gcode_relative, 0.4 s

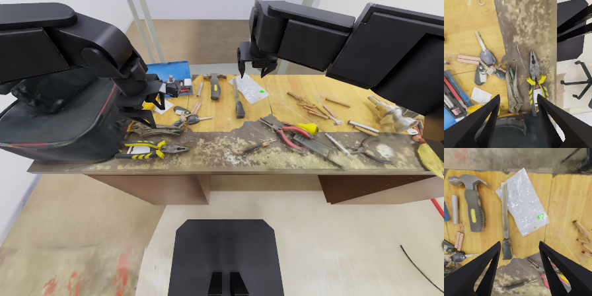R 685 -79 108, 24 2 -97, 5 -100 0, 65. L 502 201 107, -1 -14 -99, -99 16 -1, 64. Base. Camera 220 25 418, 50 -1 -87, 0 -100 0

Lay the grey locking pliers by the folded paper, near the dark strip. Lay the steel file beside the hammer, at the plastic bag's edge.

T1 G91 G1 X0.7 Y-1.0 Z1.4 A0.0 B-0.2 C0.0 S64.7
T2 G91 G1 X0.0 Y0.0 Z0.0 A0.0 B0.0 C0.0 S65.3
